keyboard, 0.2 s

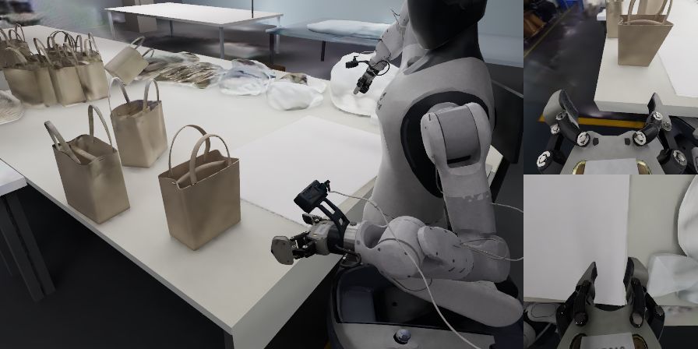R 473 550 1737, -38 89 26, 63 4 77, 49. L 53 502 608, -80 29 53, 55 1 83, 126. Camera 769, 0 51 86, 100 0 0

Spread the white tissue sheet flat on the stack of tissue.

-
